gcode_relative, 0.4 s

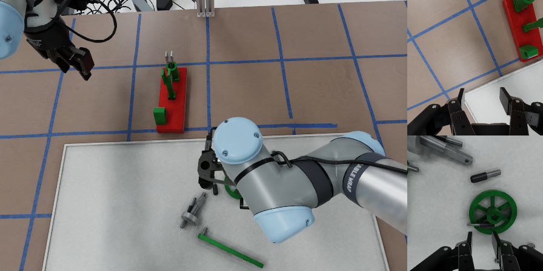R 353 -98 69, 0 -18 -98, 99 -13 3, 33. L 599 304 237, 0 0 -100, -42 -91 0, 57. Camera 176 -4 792, 41 2 -91, -2 -100 -4

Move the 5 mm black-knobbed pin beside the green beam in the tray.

T1 G91 G1 X0.1 Y-1.7 Z-10.7 A0.1 B0.3 C0.0 S60.6
T2 G91 G1 X0.0 Y0.0 Z0.0 A0.0 B0.0 C0.0 S56.8
